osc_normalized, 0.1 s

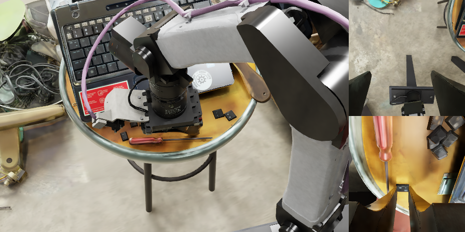R 240 -113 13, -1 -2 -100, 100 -9 -1, 15. L 277 280 317, 47 2 -88, 3 -100 0, 87. Camera -120 4 713, 48 -12 -87, -23 -97 0

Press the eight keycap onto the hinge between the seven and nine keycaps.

[0.019, -0.003, 0.115, -0.014, -0.011, 0.012, 0.81, 0.000, 0.000, 0.000, 0.000, 0.000, 0.000, -1.00]
